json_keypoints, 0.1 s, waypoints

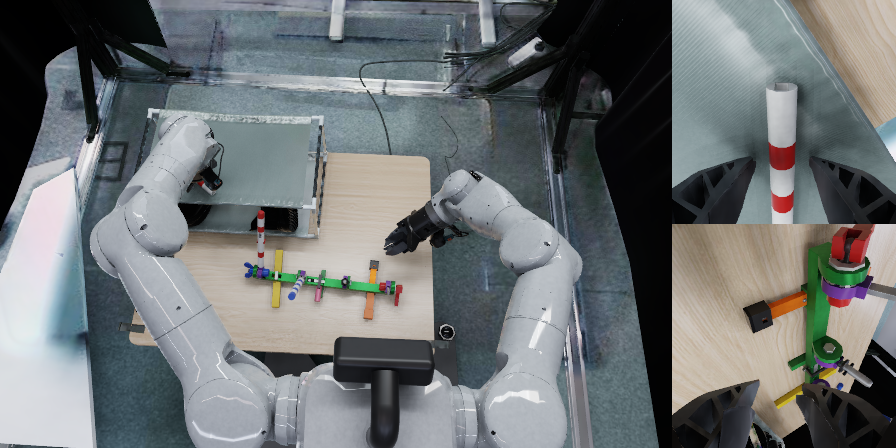R 422 -53 107, -29 65 -70, -85 15 50, 31. L 535 427 209, 16 20 -97, -79 61 -1, 37. Camera -23 53 1304, 38 2 -92, 5 -100 0
{"right": {"points": [456.9, -131.1, 191.5, 443.5, -57.2, 94.5, 400.1, -49.3, 119.8]}, "left": {"points": [516.0, 403.9, 324.7, 512.3, 444.7, 208.4, 557.4, 410.2, 208.7]}}

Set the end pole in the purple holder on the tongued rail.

{"right": {"points": [457.3, -130.2, 192.4, 443.4, -56.3, 95.4, 399.9, -48.6, 121.0]}, "left": {"points": [515.5, 404.1, 324.6, 525.6, 434.6, 208.4, 544.0, 420.5, 208.6]}}
